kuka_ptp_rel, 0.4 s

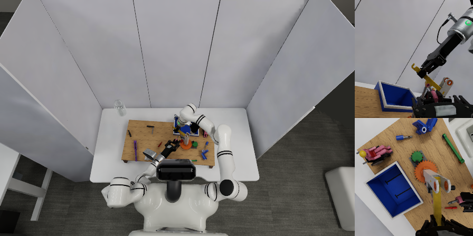R joints 86 96 -129 -43 -98 -77 349, 446 -12 257, 14 18 -97, -83 56 -1, 13. L joints -2 -115 144 70 147 -36 -197, 370 -4 232, 79 -61 -2, -50 -68 54, 14. Camera -162 13 1510, 48 -2 -87, -1 -100 2

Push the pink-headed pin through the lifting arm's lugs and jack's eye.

R: GRIP(0.0)
L: PTP_REL {A1 -2.13, A2 -1.50, A3 0.60, A4 -1.96, A5 -4.39, A6 -1.13, A7 2.68}
L: GRIP(0.0)
